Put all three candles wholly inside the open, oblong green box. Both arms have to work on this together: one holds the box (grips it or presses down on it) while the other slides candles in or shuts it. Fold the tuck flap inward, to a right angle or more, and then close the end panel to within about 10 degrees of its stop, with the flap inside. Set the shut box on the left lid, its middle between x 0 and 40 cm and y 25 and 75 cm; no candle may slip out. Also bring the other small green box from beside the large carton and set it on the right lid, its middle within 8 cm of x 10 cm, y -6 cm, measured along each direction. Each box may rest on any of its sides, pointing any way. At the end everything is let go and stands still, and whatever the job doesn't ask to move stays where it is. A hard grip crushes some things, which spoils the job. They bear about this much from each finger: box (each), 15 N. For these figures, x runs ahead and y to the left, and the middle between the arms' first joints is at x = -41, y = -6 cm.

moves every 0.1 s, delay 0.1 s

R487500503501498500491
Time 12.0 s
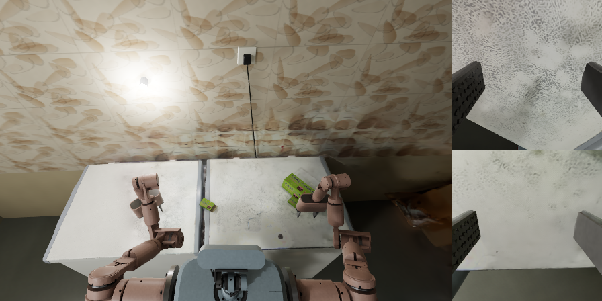C548 R607786391500600502600500499082e624754344 L398788394498600503576499565082e421756348

R475502503501497500490 L502501500
R458503506503494501500 L502501499
R447503509505492501500e479499507
R440503510506490501500e478497507
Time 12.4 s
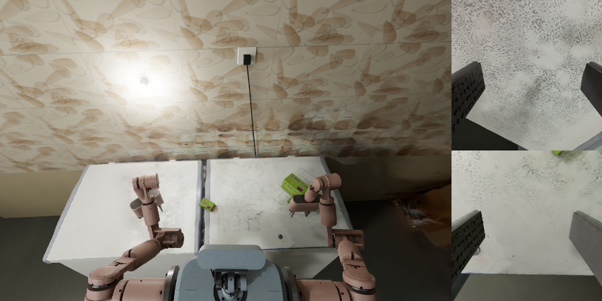C548 R594787393500600506600500505073e618755345 L398788394498600503576499565082e421756348

R439502511506487501500
R438502511507486502500
R437503510508486502500
R437503510508486503500
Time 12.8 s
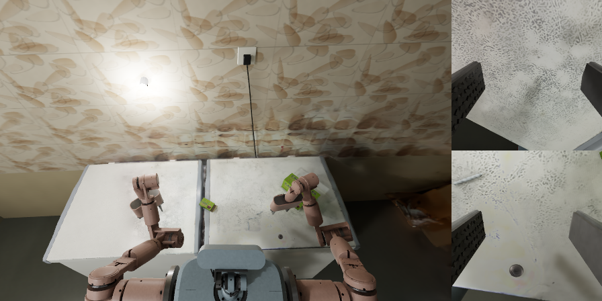C548 R569788399496598517597500523073e608754348 L398788394498600503576499565082e421756348

R437503510509484503500e479499501
R437503510509484504500e482499501
R438503510508484505500
R438503509508484505500
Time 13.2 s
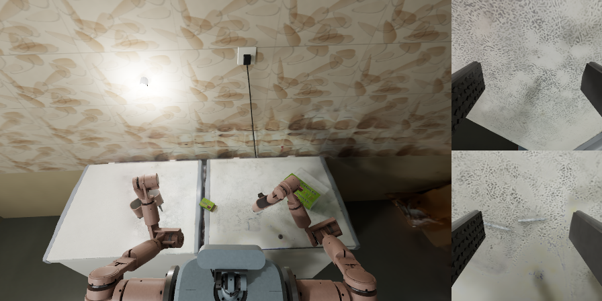C548 R542788405486595529589500545073e598754348 L398788394498600503576499565082e421756348

R438503509508484505500
R438504509507485506500
R438504509506485507500
R438504509506485507500
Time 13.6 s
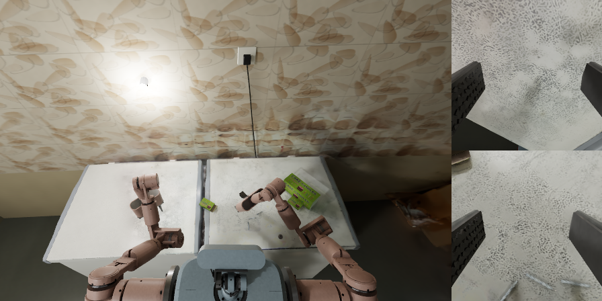C548 R516788411470588536576499565073e588754347 L398788394498600503576499565082e421756348

R438504510505487507500
R438505509504488507500
R437506508504488507500
R440509508502490506500
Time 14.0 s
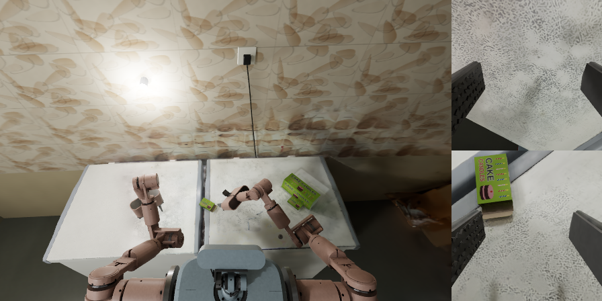C548 R490790417455581536561498579073e578752347 L398788394498600503576499565082e421756348

R442511508501491505500e469480504
R452510505501494504500e475479505
R464508504500497502500
R481511501
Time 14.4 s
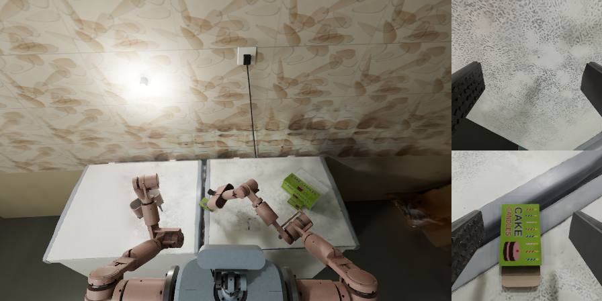C548 R468793421446577534551499586073e567745348 L398788394498600503576499565082e421756348

R494515497
R500510497
R501505497
R501503498
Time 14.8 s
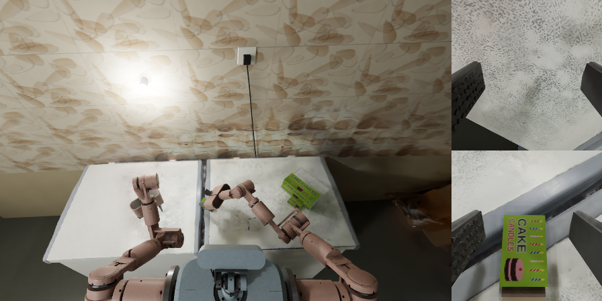C548 R465795422445577534550498586073e564743348 L398788394498600503576499565082e421756348

R501503498
R501503498
R501503498
R500502499
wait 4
R501508499500500500495
R503516498500500501495
